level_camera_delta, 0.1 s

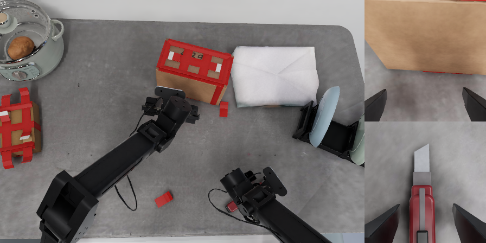R 279 855 64, 44 87 23, 52 -3 -85, 56. L 14 802 334, 13 67 73, 98 1 -18, 81. Camera 880, 5 95 32, 100 -5 0

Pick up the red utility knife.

R499508503502500501501 L476484488495491493501
